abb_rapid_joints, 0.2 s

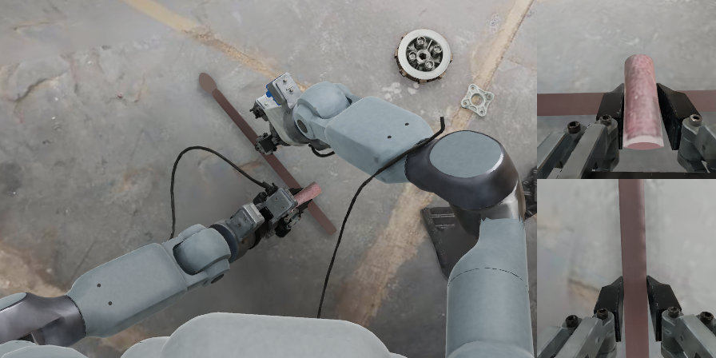R joints -5 83 -87 45 95 -30 -9, 468 45 15, 1 36 -93, 66 -70 -27, 20. L joints 53 -61 37 -77 -29 5 -5, 364 -47 36, 50 -59 -63, -75 -66 3, 26. Camera 104 8 1442, 20 1 -98, 6 -100 0
T_ROB_R: MoveAbsJ [-4.6,82.6,-87.0,45.3,95.2,-30.5,-8.9], vmax, fine, tool0;
T_ROB_R: g_MoveTo 19.7;
T_ROB_L: MoveAbsJ [52.5,-61.3,37.0,-77.1,-28.8,5.2,-4.7], vmax, fine, tool0;
T_ROB_L: g_MoveTo 26.3;

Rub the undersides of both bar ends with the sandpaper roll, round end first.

T_ROB_R: MoveAbsJ [-4.6,82.7,-87.1,45.2,95.2,-30.6,-8.6], vmax, fine, tool0;
T_ROB_R: g_MoveTo 0.0;
T_ROB_L: MoveAbsJ [51.8,-60.1,36.3,-76.6,-29.1,5.9,-4.6], vmax, fine, tool0;
T_ROB_L: g_MoveTo 0.0;
